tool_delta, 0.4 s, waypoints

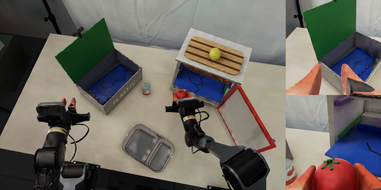R 168 823 391, -14 25 96, 99 1 14, 48. L -259 657 282, -3 39 92, 100 1 2, 25. Camera 970, 0 90 43, 100 0 0

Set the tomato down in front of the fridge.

R442403526559492477495 L500500500500500500501
